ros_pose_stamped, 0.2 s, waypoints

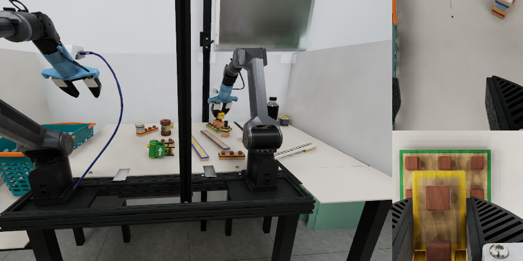R 511 -268 82, 38 12 -92, 31 -95 0, 31. L 218 272 235, 66 -7 -75, -9 -100 1, 59. Camera -494 -54 318, 95 -8 -31, -9 -100 0
right_pose: {position: {x: 0.5114, y: -0.2677, z: 0.0815}, orientation: {x: -0.966, y: -0.156, z: -0.203, w: 0.032}}
right_gripper: {position: 0.0311}
left_pose: {position: {x: 0.2180, y: 0.2717, z: 0.2348}, orientation: {x: 0.934, y: -0.042, z: 0.355, w: 0.021}}
left_gripper: {position: 0.0593}

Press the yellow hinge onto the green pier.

right_pose: {position: {x: 0.5108, y: -0.2675, z: 0.0724}, orientation: {x: -0.966, y: -0.156, z: -0.204, w: 0.031}}
right_gripper: {position: 0.0000}
left_pose: {position: {x: 0.2183, y: 0.2715, z: 0.2346}, orientation: {x: 0.934, y: -0.043, z: 0.355, w: 0.021}}
left_gripper: {position: 0.0603}
